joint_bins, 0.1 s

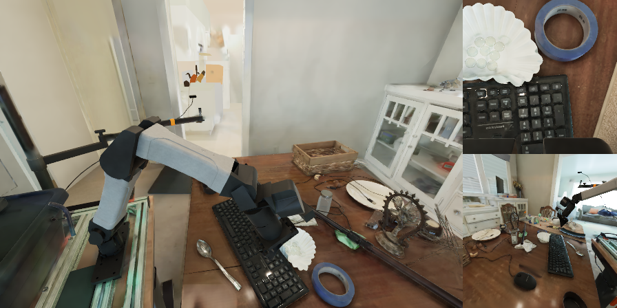R joints -29 120 96 -40 -10 -27, 420 -217 142, 46 -5 -88, 0 -100 5, 0. Camera 230 -485 609, 28 84 -45, 95 -32 -1

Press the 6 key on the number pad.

128 130 129 129 128 127 0
